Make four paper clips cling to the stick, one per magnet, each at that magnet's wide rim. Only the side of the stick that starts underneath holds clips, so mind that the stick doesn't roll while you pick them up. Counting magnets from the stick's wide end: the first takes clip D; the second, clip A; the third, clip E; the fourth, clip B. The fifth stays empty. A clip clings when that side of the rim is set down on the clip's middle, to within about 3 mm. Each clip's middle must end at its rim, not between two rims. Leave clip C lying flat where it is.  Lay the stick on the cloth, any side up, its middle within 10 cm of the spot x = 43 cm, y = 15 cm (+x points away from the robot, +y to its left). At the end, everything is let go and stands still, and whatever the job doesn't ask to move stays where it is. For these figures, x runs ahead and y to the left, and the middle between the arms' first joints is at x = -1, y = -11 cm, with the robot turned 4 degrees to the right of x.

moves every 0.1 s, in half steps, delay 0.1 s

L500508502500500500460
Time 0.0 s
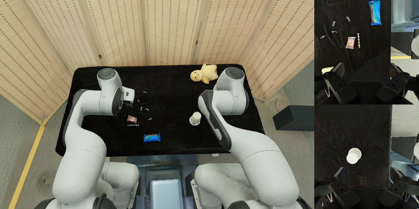C563 R573720355501600500500500400085e572637236 L451721354499600499496499400085e447637237

L500516502500500500460
L501556508500498500460
L501594514500498500463
L501644518500496500478
L502676522496494500490
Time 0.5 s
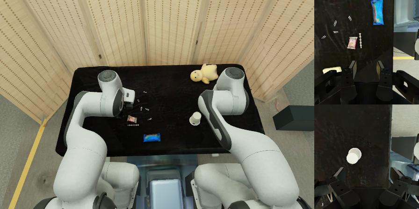C563 R573720355501600500500500400085e572637236 L451728356499600501496501400030e447635241

L502694522496494500500
L502698524494492500500
L504696524494492500500
L504692524494492500500
L503678520494492500500
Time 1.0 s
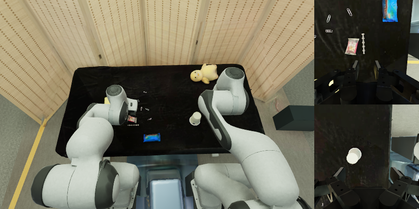C563 R573720355501600500500500400085e572637236 L451761361500600503498503400030e447630264

L503666516494492500500
L503636510494494500500
L501608508494496500500
L503570510
L503542512
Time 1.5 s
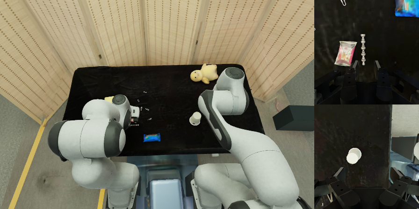C563 R573720355501600500500500400085e572637236 L451784362500600500501500400030e448631291

L503522510
L501512508
L502508504
L502510502
L502510502
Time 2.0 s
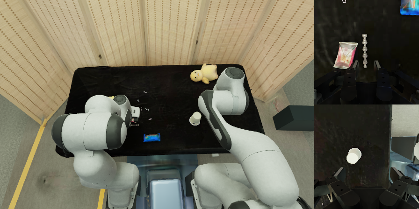C563 R573720355501600500500500400085e572637236 L451785363500600500501500400030e448632296

L502510502
L502510502
L502510500
L500508502
L500506502
hold
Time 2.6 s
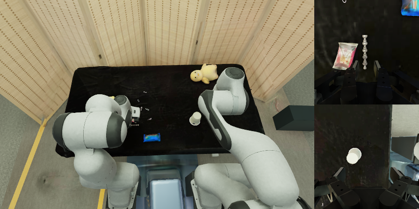C563 R573720355501600500500500400085e572637236 L451787363500600500502500400030e448632298

hold
hold
hold
hold
hold
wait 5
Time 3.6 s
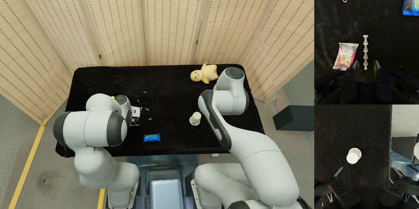C563 R573720355501600500500500400085e572637236 L451787364500600500502500400030e448633299

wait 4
L498500500
L498502502
L498506506
L497510508
L497516508
L500522506
L500528504
L500532502
L500532500
L500530500
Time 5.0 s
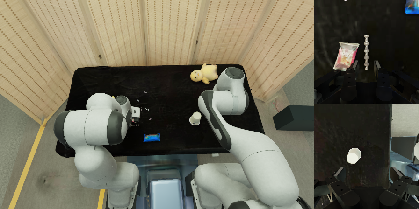C563 R573720355501600500500500400085e572637236 L451789364500600500501500400030e448633300

L500526502
L498522502
L498518504
L498514504
L498514506
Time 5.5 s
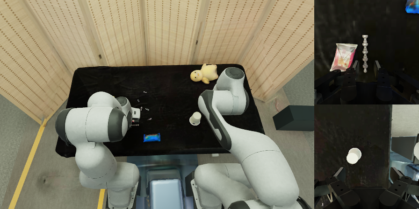C563 R573720355501600500500500400085e572637236 L451791363500600500501500400030e448634303

L498512506
L498512506
L498512504
L498510504
L498508504
L500504502
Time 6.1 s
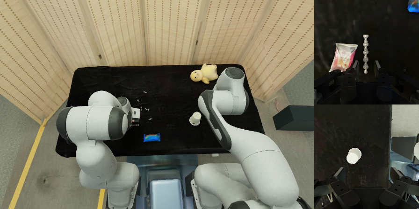C563 R573720355501600500500500400085e572637236 L451792364500600499502499400030e448635304

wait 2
L502496500
L502496498
L502496498
L502496498
L502496498
L502496498
L500496498
L500496498
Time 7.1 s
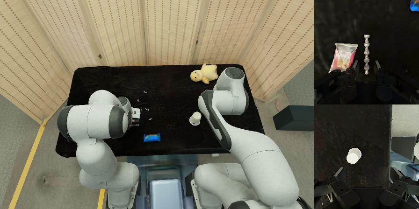C563 R573720355501600500500500400085e572637236 L451793364500600499501499400030e448635305

L498496498
L500496498
L500496498
L500496498
L500496498
L500496498
L500494498
L500494498
L500496498
L500498496
L500498494500500500470
L500500494498500500470
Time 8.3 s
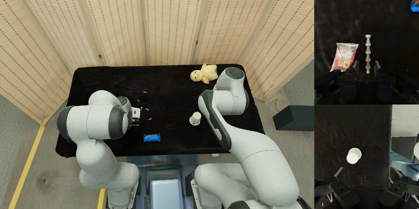C563 R573720355501600500500500400085e572637236 L451792364500600500501500400027e448635305

L500500494498500500473
L500500496500500500488
L500500498500500500490
L500500500500500500490
L500500500500500500490
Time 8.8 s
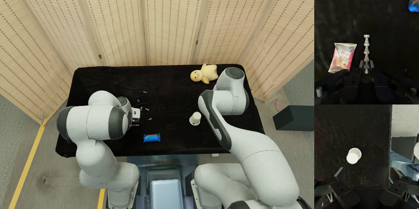C563 R573720355501600500500500400085e572637236 L451792364500600500501500400010e448634303

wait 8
L500492500
L502484500
L518462505500482500490
L533444508500466500490
L565436521500444500490
L588434534500430500490
L602446555500420500490
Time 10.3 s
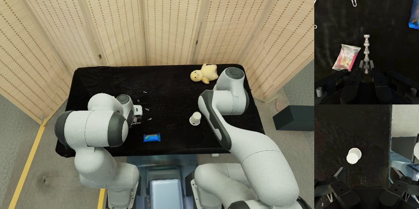C563 R573720355501600500500500400085e572637236 L457784365500600500525500403010e450632298

L607460576500418500490
L595480597498416500490
L580498612498416500490
L558520612496420500490
L540538607496424500490
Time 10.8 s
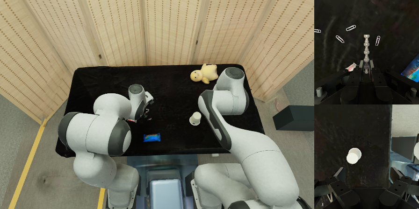C563 R573720355501600500500500400085e572637236 L474775378500600502571502430010e453632297

L524558584494444500490
L514568563494462500490
L505562542494480502490
L504552530496490502490
L504538526
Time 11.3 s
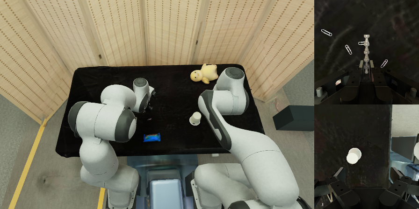C563 R573720355501600500500500400085e572637236 L477781386500600500587500450010e455636306

L504528524
L504522524
L504522522
L504522522
L505522520
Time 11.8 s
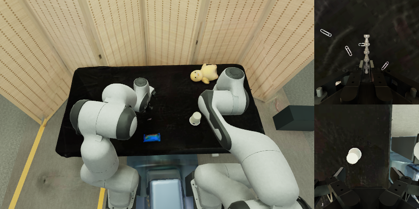C563 R573720355501600500500500400085e572637236 L477781388500600500587500451010e456637309

L503520514
L501516508
L500508504
hold
L500492498
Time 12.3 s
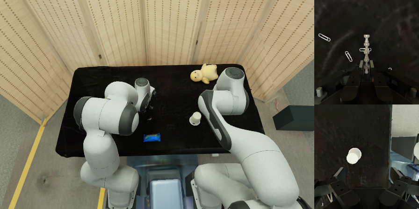C563 R573720355501600500500500400085e572637236 L478785390500600499587500451010e457639313

L500490498
L498490496
L498490494
L498492494
L498492494
L498492494
L498492494
L499494492
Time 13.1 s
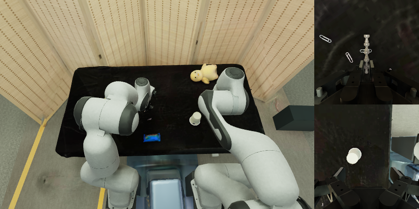C563 R573720355501600500500500400085e572637236 L478784391500600500587500451010e457639313

L497498490
L497500490
L499502492
L498500496
hold
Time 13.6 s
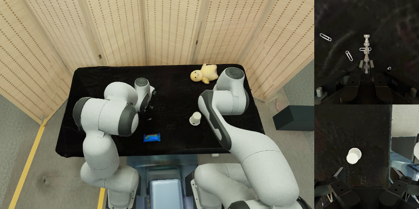C563 R573720355501600500500500400085e572637236 L477784389500600500587500451010e456639312

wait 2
L500504502
L498508504
L498512506
L498518506
L498520506
L500522506
L500522506
L501522508
L501522508
L501520510
L501520510
L501520510
L501520510
L501516512
L503510512
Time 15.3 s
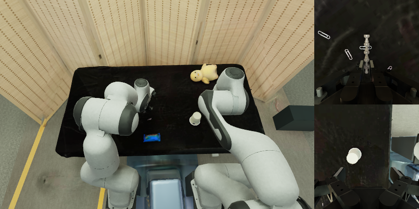C563 R573720355501600500500500400085e572637236 L477786389500600499587500451010e457640313

L503504512
L503502510
L502502506
L500508502
L500512498
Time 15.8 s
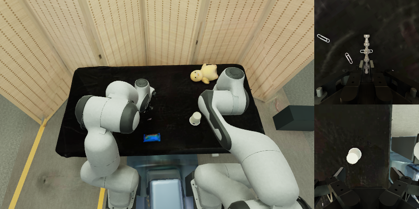C563 R573720355501600500500500400085e572637236 L477788390500600500587500451010e457641315

L498516496
L498518496
L498516498
L500514498
L500508498
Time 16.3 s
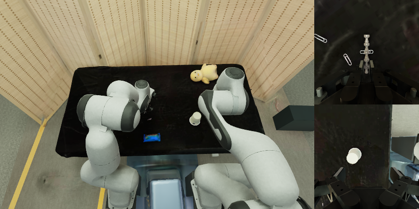C563 R573720355501600500500500400085e572637236 L477791390500600500587500451010e457642317

hold
hold
L500502496
L500502496
L500502496
L500502496
L500502496
L500502496
L500502496
L500502496
L500502496
L500502496
L500502496
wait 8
L498492498
L498484498
L485458517500514500490
L471434534500530500490
L447422570500550500490
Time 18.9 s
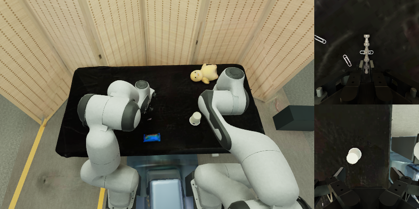C563 R573720355501600500500500400085e572637236 L477791390500600500585500447010e456642318

L424414605500564498490
L415428620500568498490
L419446621500568498490
L445478592500554498490
L473506568498540498490
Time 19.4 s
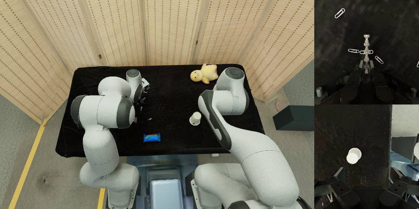C563 R573720355501600500500500400085e572637236 L462782407499600501559501419010e452643319

L495516544498524498490
L506512530498516498490
L506498527500510498490
L504484526502508498490
L500476526502506496490
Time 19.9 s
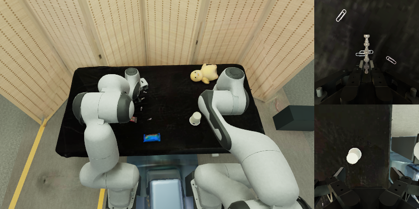C563 R573720355501600500500500400085e572637236 L461788409499600498552499415010e451647324

L500472526502506496490
L500472526502504496490
L500474524
L499476520
L499482510
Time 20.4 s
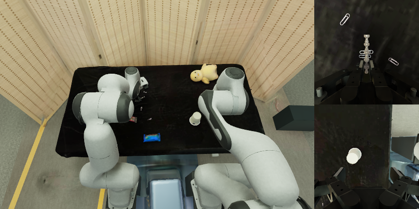C563 R573720355501600500500500400085e572637236 L461786412500600500550500414010e450647324

L500490500
L502494494
L505498492
L505498492
L502498494
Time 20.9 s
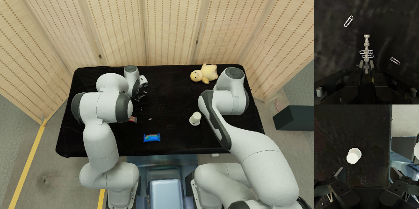C563 R573720355501600500500500400085e572637236 L461785413500600499550500413010e449647324

L500498496
L500498496
L500498496
L500498496
L498498496
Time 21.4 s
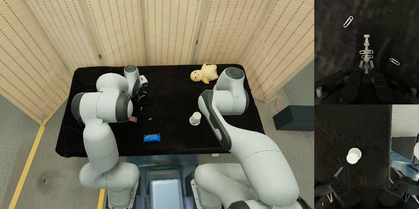C563 R573720355501600500500500400085e572637236 L461784412501600499550499414010e449647324

L498498496
L498498496
L498498496
L498498496
hold
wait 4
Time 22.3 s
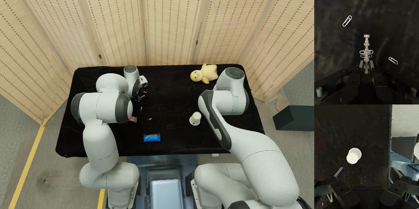C563 R573720355501600500500500400085e572637236 L461784412500600499550499414010e449646324

L500504502
L500508502
L502512504
L502518504
L502518504
L502520506
L501520508
L501518510
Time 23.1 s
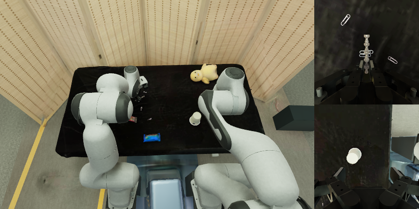C563 R573720355501600500500500400085e572637236 L461785411500600499550499414010e450646324

L501518510
L501518512
L501518512
L503516510
L501514510
L501508508
L501502508
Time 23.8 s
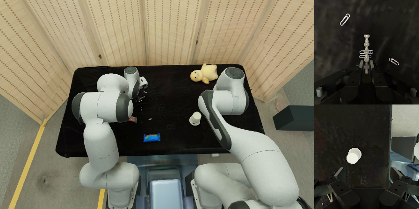C563 R573720355501600500500500400085e572637236 L461787411500600499550499414010e450647325

L501498510
L501498508
L500504504
L500510500
L498516498
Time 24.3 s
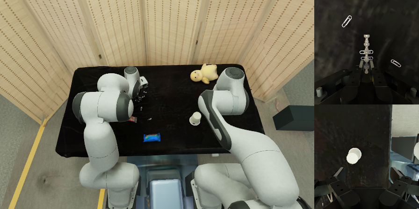C563 R573720355501600500500500400085e572637236 L461787412501600500550500414010e450648326

L498520498
L500520500
L500520500
L500518500
L500512500
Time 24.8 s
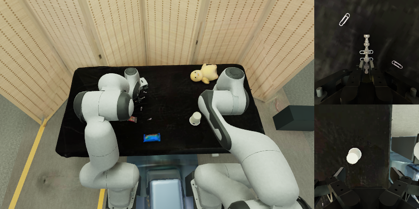C563 R573720355501600500500500400085e572637236 L461791412501600499550499414010e450649327

L500506500
hold
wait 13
L498494498
L498486498
L497462486500516500490
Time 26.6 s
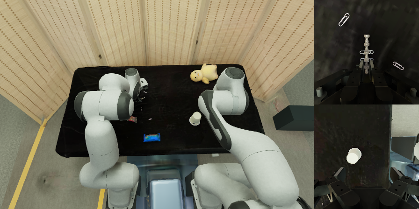C563 R573720355501600500500500400085e572637236 L462791412501600500550499414010e450649327

L494440475500532500490
L488428449500556500490
L483420423500570500490
L481430408500576500490
L479442402498574500490
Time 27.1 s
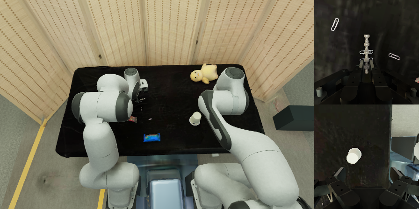C563 R573720355501600500500500400085e572637236 L461787408500600500522500402010e449646324

L482466420500558500490
L486484441500542500490
L493492463502526500490
L498494478502514498490
L499488488504508498490
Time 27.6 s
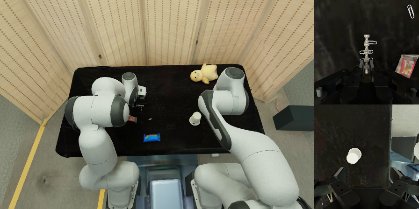C563 R573720355501600500500500400085e572637236 L458786399499600498498498400010e447642318

L499484492504506498490
L497482492502506498490
L497482492502506498490
L497482492502506498490
L497484492
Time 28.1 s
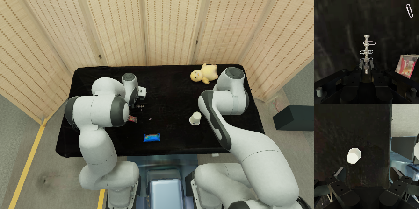C563 R573720355501600500500500400085e572637236 L459786399500600499496499400010e447642318

L497484492
L499484492
L500488494
L502492496
hold
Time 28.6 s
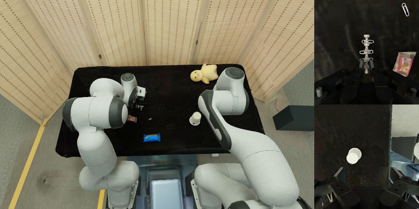C563 R573720355501600500500500400085e572637236 L458784398500600500494500400010e446641316

hold
L502504500
L502506502
L502504502
L502504502
L502504502
L502504502
L502504502
L502504502
L502504502
L502504502
L502504502
L502504502
L500504502
L500502504
